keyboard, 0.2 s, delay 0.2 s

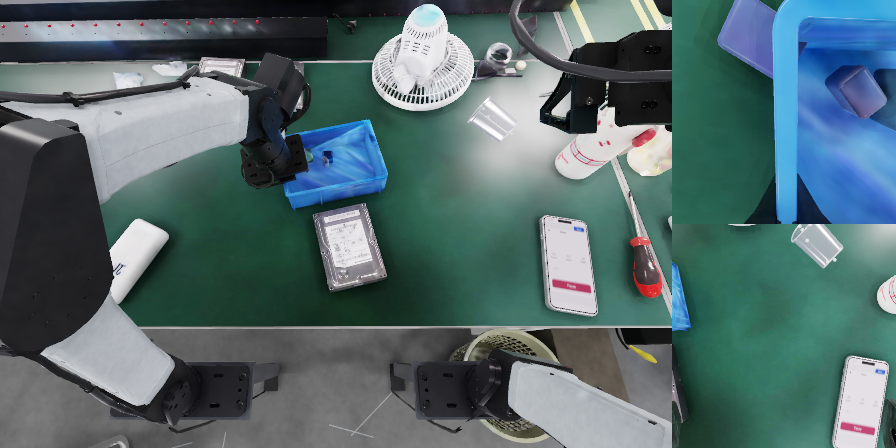R 262 250 225, -1 89 46, 100 0 2, 98. L -99 520 308, 5 98 19, 97 -9 23, 4. Camera 555, 0 93 38, 100 1 0

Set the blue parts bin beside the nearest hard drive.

L> x4
